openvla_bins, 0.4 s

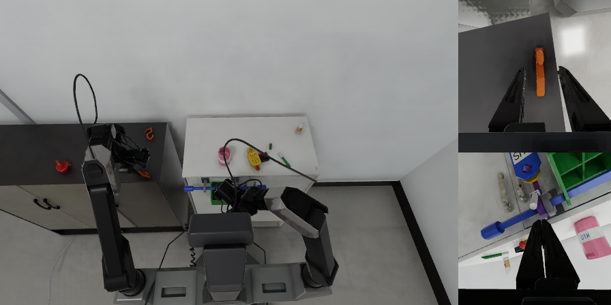R 38 162 990, -2 -6 100, -87 -49 -5, 4. L -360 73 1016, 34 52 78, -17 85 -50, 37. Camera 958, 1 -52 -86

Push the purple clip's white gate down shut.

128 128 128 128 128 128 8 125 129 130 126 130 124 86
